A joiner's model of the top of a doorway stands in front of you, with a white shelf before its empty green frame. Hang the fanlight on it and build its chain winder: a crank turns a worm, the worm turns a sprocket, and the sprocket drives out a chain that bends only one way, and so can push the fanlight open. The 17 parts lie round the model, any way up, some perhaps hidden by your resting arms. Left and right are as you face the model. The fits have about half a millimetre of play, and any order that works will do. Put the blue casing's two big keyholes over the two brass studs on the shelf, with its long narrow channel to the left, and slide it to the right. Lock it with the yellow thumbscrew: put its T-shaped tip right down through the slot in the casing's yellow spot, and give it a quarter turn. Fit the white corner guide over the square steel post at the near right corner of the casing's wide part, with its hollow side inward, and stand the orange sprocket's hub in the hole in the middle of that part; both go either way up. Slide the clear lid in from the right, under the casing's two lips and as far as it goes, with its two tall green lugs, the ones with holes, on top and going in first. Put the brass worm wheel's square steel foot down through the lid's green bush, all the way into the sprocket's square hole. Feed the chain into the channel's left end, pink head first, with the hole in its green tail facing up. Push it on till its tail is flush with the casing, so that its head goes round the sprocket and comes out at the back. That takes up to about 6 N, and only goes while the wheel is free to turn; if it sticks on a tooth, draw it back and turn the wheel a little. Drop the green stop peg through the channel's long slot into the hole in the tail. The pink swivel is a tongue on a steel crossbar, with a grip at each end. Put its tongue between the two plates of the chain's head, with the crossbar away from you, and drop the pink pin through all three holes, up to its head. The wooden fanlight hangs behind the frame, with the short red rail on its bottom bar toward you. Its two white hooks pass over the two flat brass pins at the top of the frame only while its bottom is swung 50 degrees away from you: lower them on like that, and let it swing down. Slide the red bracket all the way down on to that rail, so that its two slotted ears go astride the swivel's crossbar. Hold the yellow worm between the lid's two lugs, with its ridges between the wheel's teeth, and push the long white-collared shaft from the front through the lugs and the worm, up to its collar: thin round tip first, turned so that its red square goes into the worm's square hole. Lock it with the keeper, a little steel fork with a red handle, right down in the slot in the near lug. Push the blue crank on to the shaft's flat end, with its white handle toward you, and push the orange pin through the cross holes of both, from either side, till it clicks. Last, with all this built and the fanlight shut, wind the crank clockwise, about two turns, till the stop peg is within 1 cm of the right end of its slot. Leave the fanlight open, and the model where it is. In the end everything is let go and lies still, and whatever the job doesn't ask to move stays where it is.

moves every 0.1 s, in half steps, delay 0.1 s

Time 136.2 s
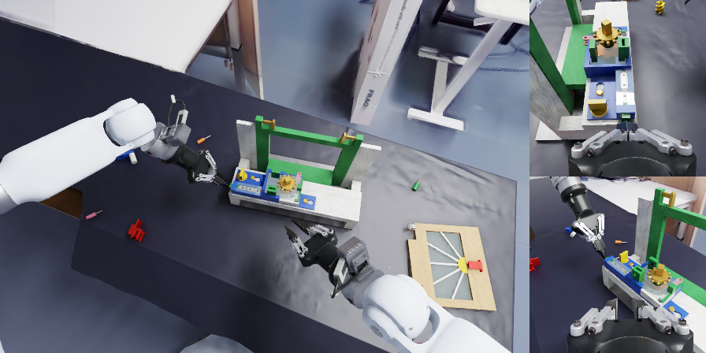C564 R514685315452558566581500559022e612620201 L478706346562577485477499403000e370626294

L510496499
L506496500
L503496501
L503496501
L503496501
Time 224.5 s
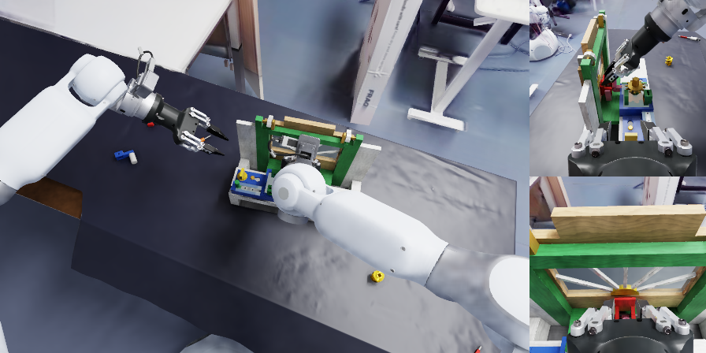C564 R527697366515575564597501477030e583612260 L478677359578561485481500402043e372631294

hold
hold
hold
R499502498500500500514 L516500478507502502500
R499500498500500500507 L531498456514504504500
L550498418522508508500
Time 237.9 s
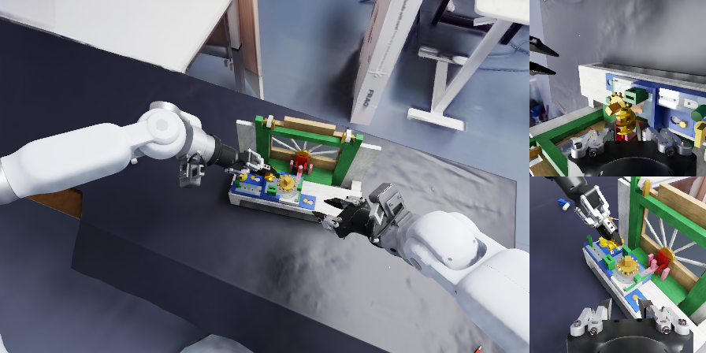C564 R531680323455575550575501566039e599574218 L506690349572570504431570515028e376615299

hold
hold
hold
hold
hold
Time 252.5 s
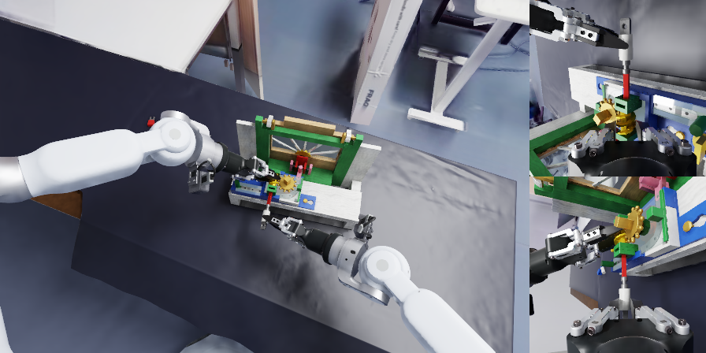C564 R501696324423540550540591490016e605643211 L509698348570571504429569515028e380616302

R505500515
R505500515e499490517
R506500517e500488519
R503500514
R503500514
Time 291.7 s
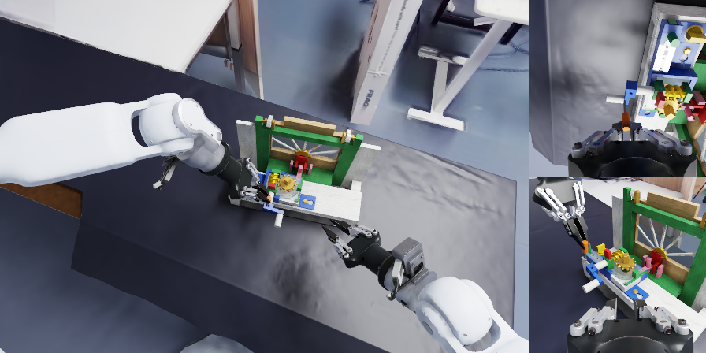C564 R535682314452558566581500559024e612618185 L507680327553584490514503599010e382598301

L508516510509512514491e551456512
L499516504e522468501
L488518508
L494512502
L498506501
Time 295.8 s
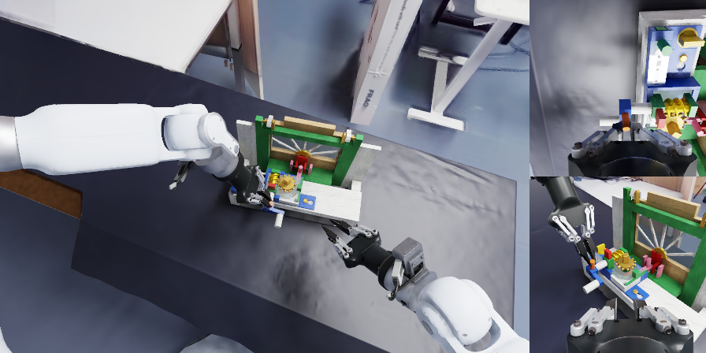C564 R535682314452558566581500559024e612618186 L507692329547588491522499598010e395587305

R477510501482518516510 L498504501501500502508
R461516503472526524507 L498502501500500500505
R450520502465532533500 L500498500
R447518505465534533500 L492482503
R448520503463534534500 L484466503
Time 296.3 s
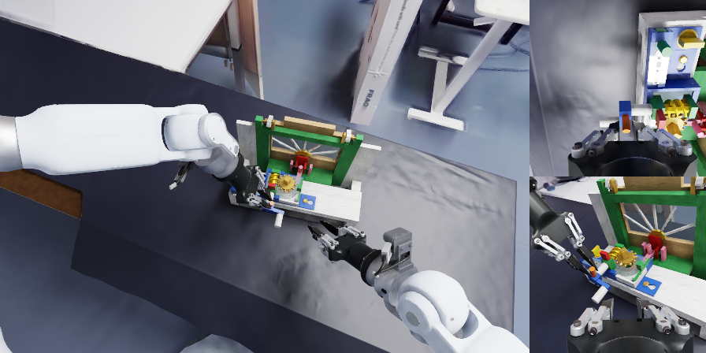C564 R528686315454563563589530534034e612620193 L506692329546588491522499598018e394586304

R446518503463534534500 L475452506
R451520506465534533500 L468448506
R458516506469530527500 L459442510
R468516505474524522500 L451438512
R474508505482518516500 L459450510
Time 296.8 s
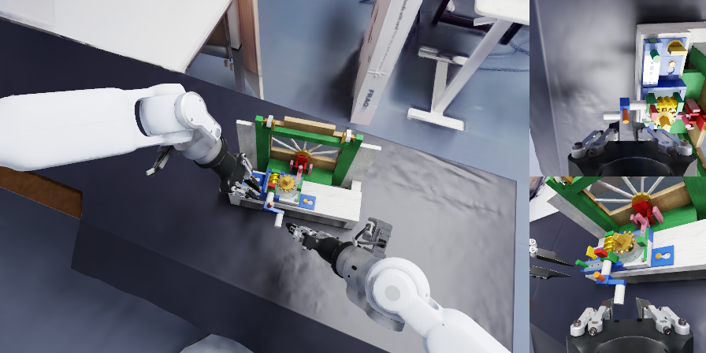C564 R516691316453569555580560493034e611625205 L498680331546588490522499597018e387582299

R484508503489514512500 L469464508
R492504503496506506500 L484484501
L496494501
hold
hold
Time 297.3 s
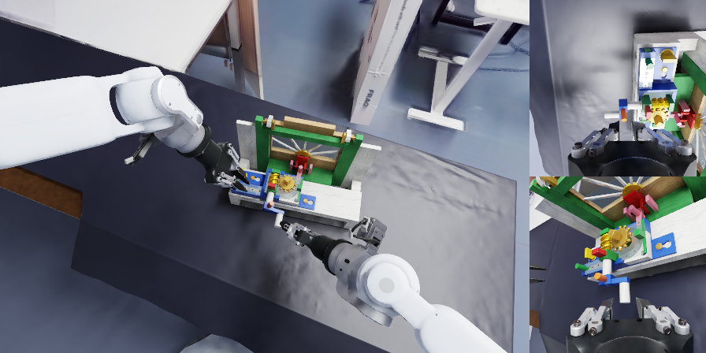C564 R514692317453569554574565482034e610627209 L493674332547588491522498598018e382580296

hold
R492512509
R486522515
R486526515
R492516509
R494512506
R492514509
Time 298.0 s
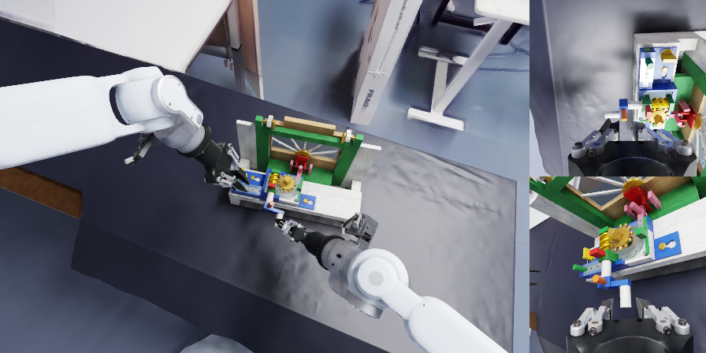C564 R511695320453569554574565482034e609629213 L493674332546588491522498598018e382580296

R492516507
R494514506
R494512506
R494514506
R496512506
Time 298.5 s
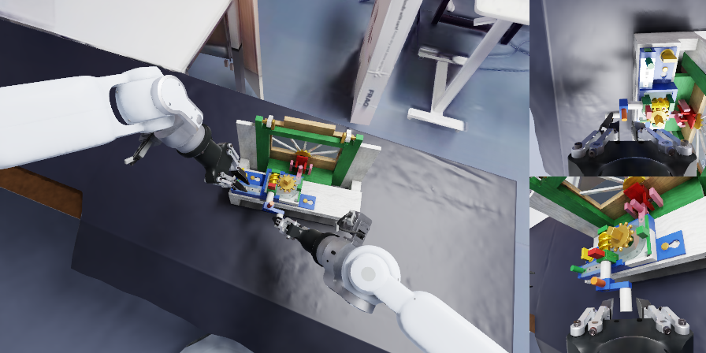C564 R509698322453569554574565482034e608630216 L493674332546588491522498598018e382580296

R498508501498500501473
R500502500498500501473
R499502498500500500483
R500500500500500500492
R500500500500500500492
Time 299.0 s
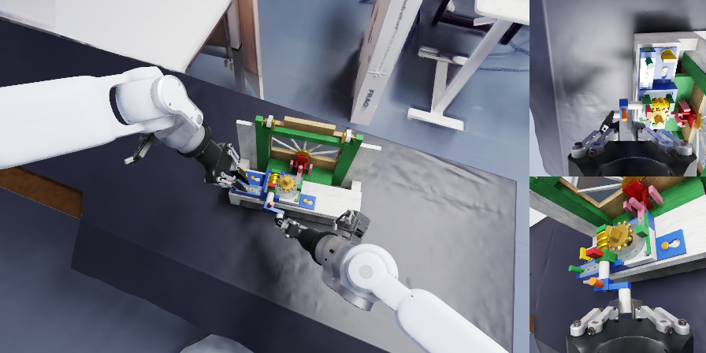C564 R509699322452570554574565482016e607631217 L493674332546588491522498598018e382580296

R500502500500500500492
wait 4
R496506501
R494512502
R488522502
R482526504
R476524504
R472520505
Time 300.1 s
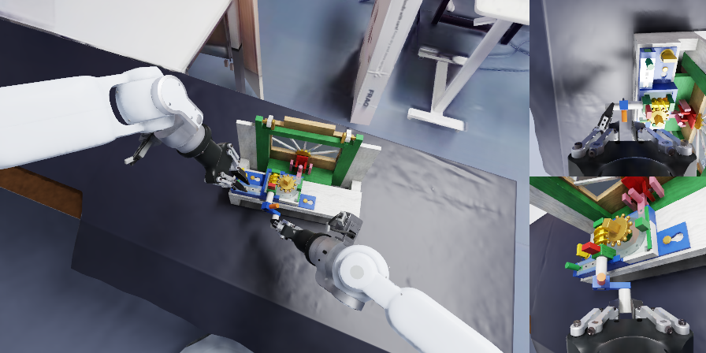C564 R506704323452569554574565482016e606633220 L493674332546588491522498598018e382580296

R468512506
R468506506
R468498506
R468492506e486520520
R472484505e489516516
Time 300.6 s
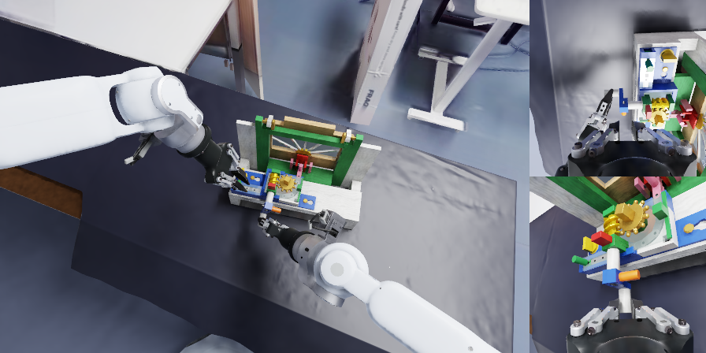C564 R498705325453570554574565482016e603636226 L493674332546588491522498598018e382580296

R472478505
R476472504
R480464503
R488460502
R494458502
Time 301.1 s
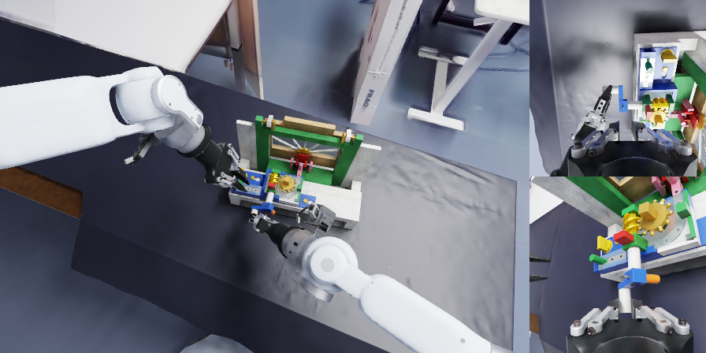C564 R493700326453570554574564481016e601637230 L493674332546588491522498598018e382580296

R502460499
R510462499
R518466496
R524470496e511496475
R530478494e511498471
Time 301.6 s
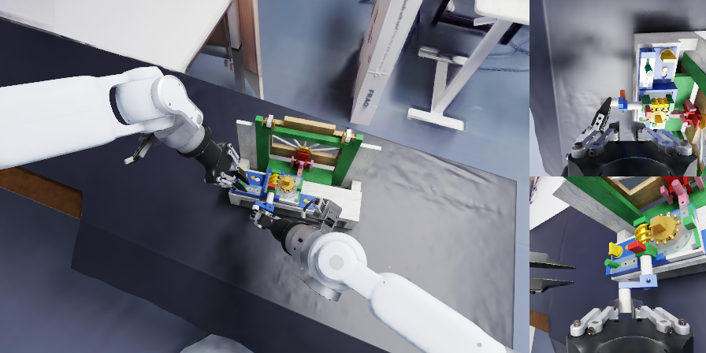C564 R495691325452570554574565482016e603634228 L493674332546588491522498598018e382580296

R532484495
R533492493
R536498494
R536508494
R535514492
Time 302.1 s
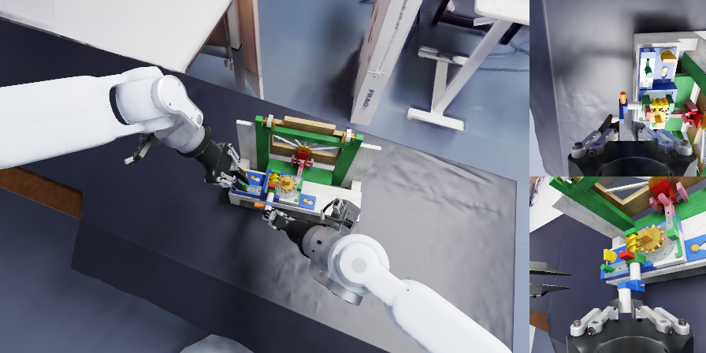C564 R502689324452569554574565482016e606633221 L493674332546588491522498598018e382580296

R530524494
R526530495
R521534495
R518538496e499520485
R506538498e496526493
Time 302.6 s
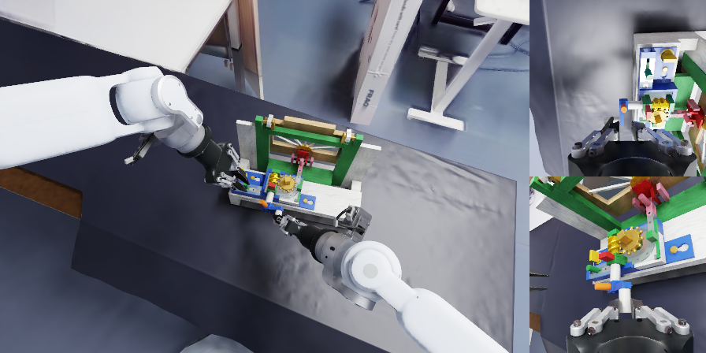C564 R508695322452569554574565482016e607633216 L493674332546588491522498598018e382580296

R498534501
R491532503
R486532503
R479528505
R474524505
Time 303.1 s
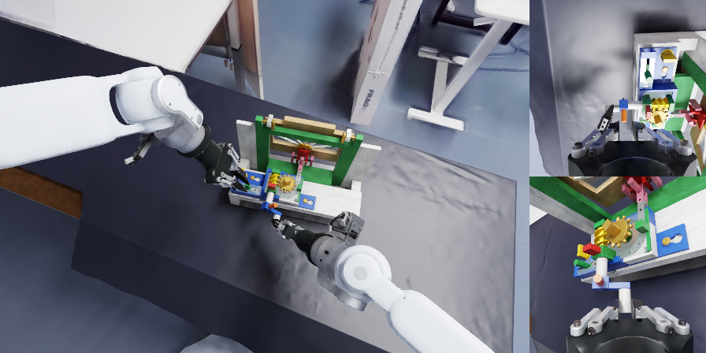C564 R506703323452569554574565482016e606638217 L493674332546588491522498598018e382580296

R470516506
R470510506
R468502506
R468496506
R468488506
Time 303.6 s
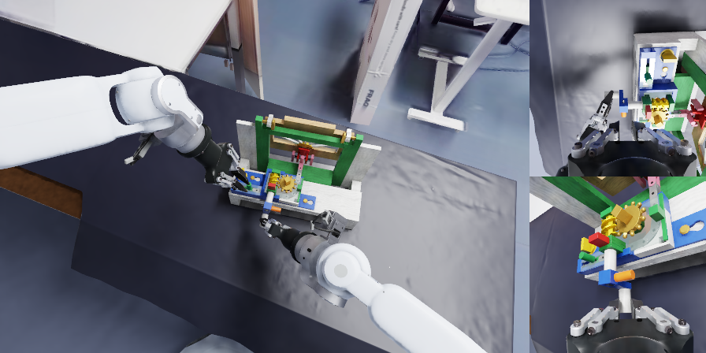C564 R499705325453569554574565482016e603642223 L493674332546588491522498598018e382580296

R470482506e487516517
R476474504e490514514
R478468503
R484464501
R488458502
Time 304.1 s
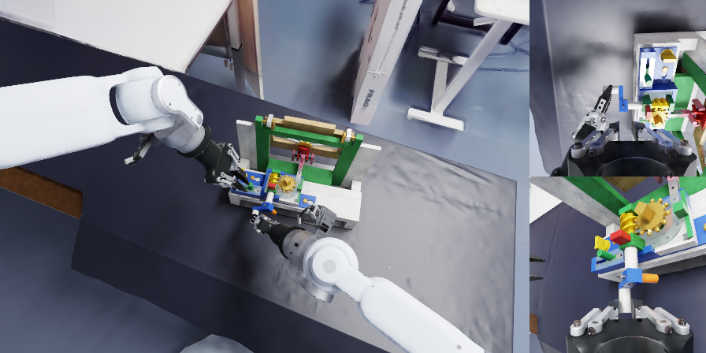C564 R493701326453570554574564481016e600644227 L493674332546588491522498598018e382580296

R498458501
R506460500
R516464499
R520466497
R528474497
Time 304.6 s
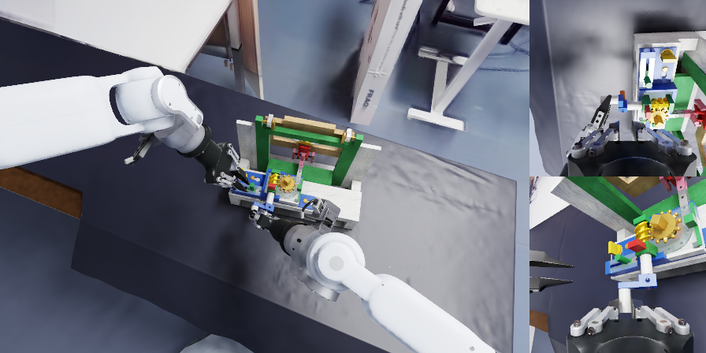C564 R494692325452570553574565482016e602641227 L493674332546588491522498598018e382580296

R532480495
R534488495e513498468
R538494494e512500466
R538504494
R536510494
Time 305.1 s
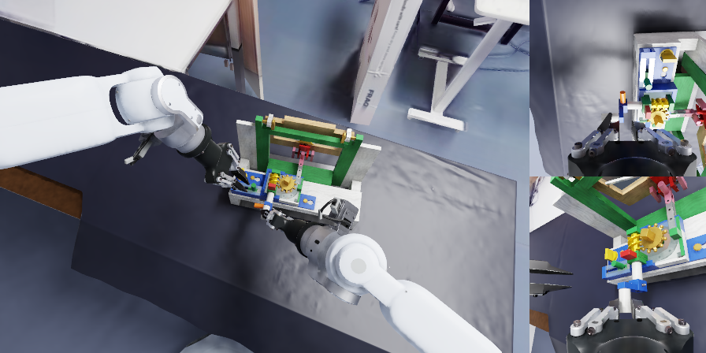C564 R501689324452569554574565482016e605639220 L493674332546588491522498598018e382580296

R534520495
R530526496
R524532496
R522538497
R514542497
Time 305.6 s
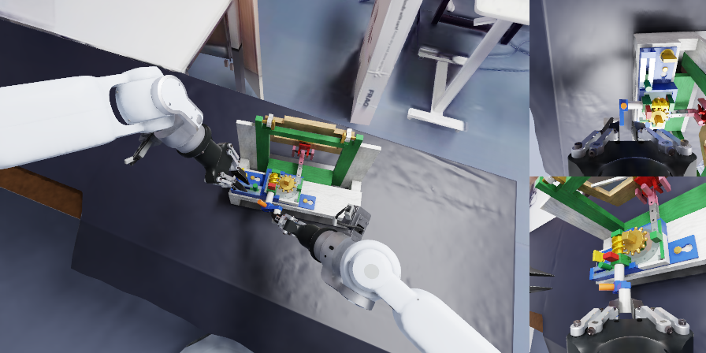C564 R508693323452569554574565483016e606638215 L493674332546588491522498598018e382580296

R504538501
R494536502
R491532503e491526503
R494520502e492520501
R492512503
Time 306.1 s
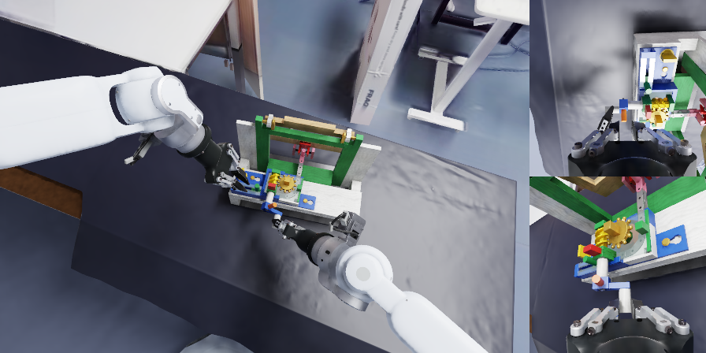C564 R507702323452569554574565482016e605642214 L493674332546588491522498598018e382580296

R491512503
R490512501
R490512501
R494508502
R492506503
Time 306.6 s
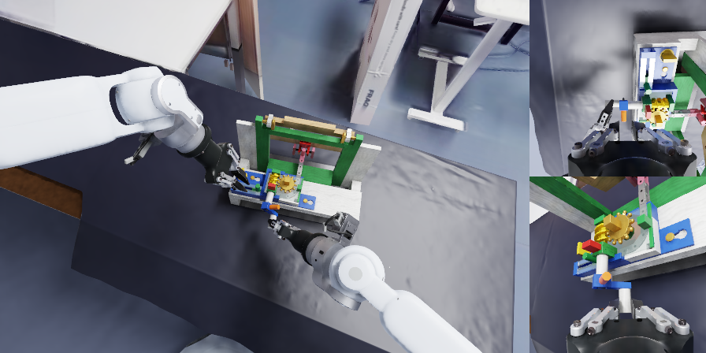C564 R505704323452569554574565482016e604644216 L493674332546588491522498598018e382580296

R490506501
R492506501
R496504501
hold
hold
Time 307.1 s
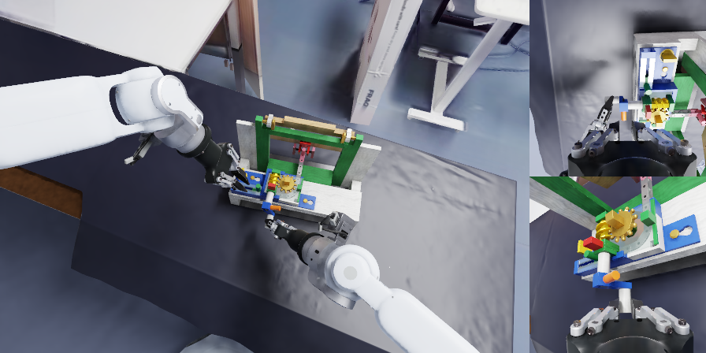C564 R503705324452569554574565482016e603645217 L493674332546588491522498598018e382580296

hold
hold
R502500499500500500514
R500500500500500500513
R501498497500500500509
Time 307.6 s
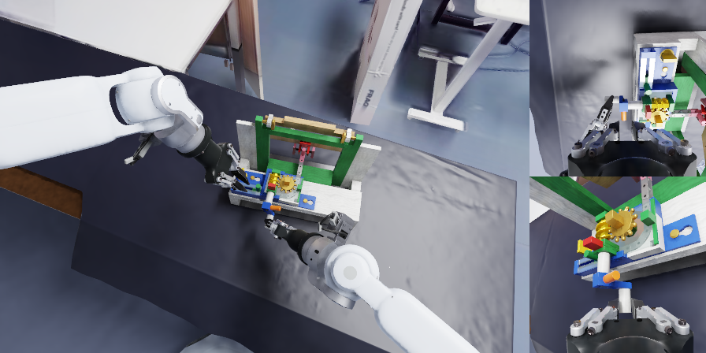C564 R503705324452569554574565482022e603645217 L493674332546588491522498598018e382580296

R501496497
R514478485
R525462473
R535452471
R539452472
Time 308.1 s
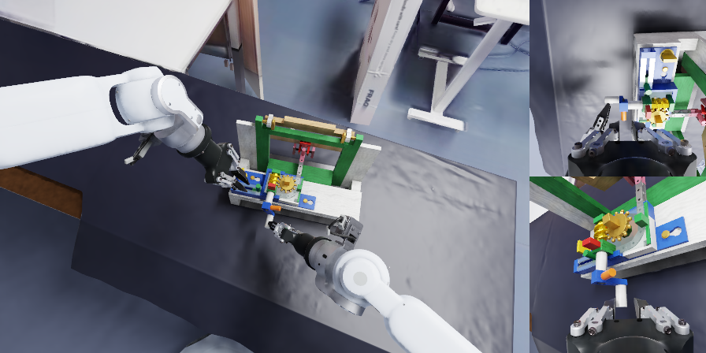C564 R507702320453570554574565481027e605642212 L493674332546588491522498598018e382580296

R544452475
R546450474
R525468485
R506484498
R496494499
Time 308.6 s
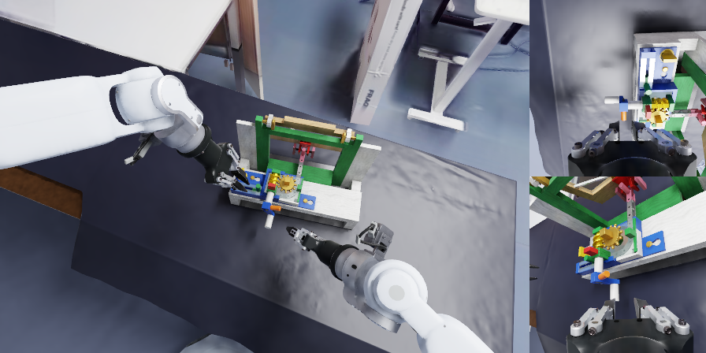C564 R517693314453570554574564481027e609634202 L493674332546588491522498598018e382580296

R496494499
R496494501
R496494501
R498496501
hold
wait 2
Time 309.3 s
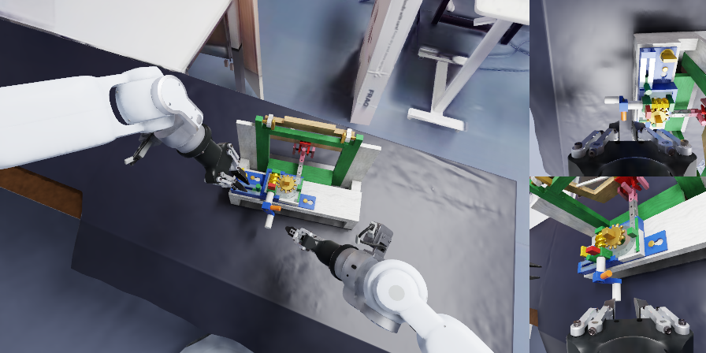C564 R516693314452570554574565482027e609634202 L493674332546588491522498598018e382580296

hold
hold
hold
hold
hold
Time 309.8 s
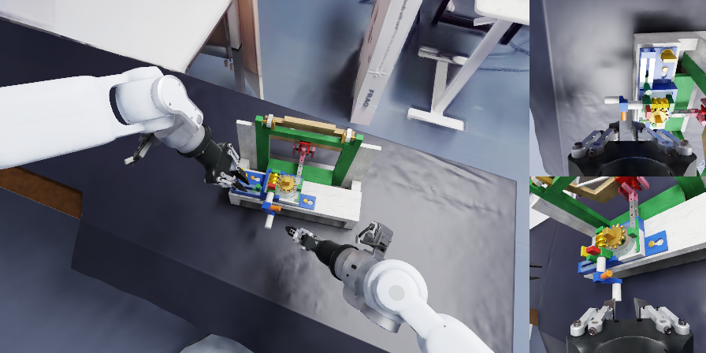C564 R516693314452569554574565482027e609634202 L493674332546588491522498598018e382580296

hold
hold
hold
hold
hold
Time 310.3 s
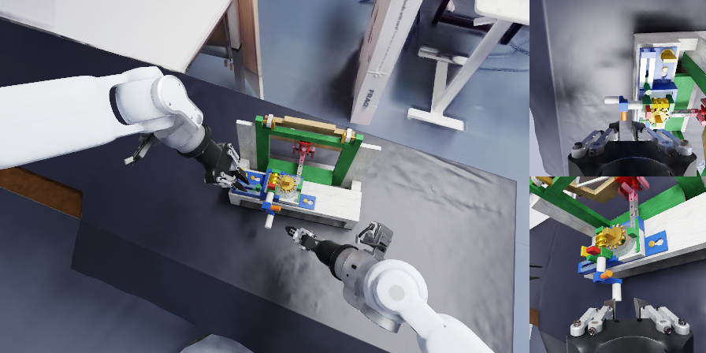C564 R516693314452569554574565482027e609634202 L493674332546588491522498598018e382580296

done
